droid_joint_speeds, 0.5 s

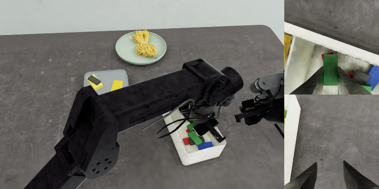R joints -2 57 30 -19 -10 -10, 291 -294 100, 67 12 -73, 18 -98 0, 36. L joints -60 145 135 -66 -12 3, 294 -157 37, 25 -10 -96, -86 -47 -18, 18. Camera -73 29 609, 65 -6 -76, -10 -100 0

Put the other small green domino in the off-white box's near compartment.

[0.00, 0.00, 0.00, 0.00, 0.00, 0.00, 0.59, 0.00, 0.00, -0.04, 0.04, 0.00, 0.00, 1.00]
